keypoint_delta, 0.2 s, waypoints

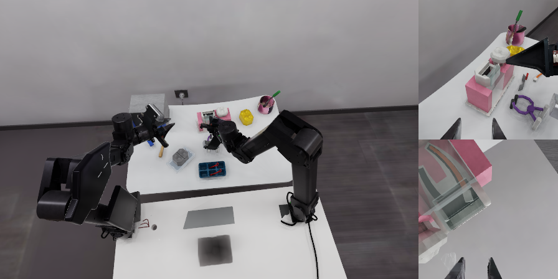R 3 791 509, -38 35 85, -81 -57 -13, 19. L -158 725 448, 71 35 61, 65 0 -76, 22. Camera 931, -1 89 46, 100 2 0

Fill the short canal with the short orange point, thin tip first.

R515485495508540478502521495 L500500500503500497497500504
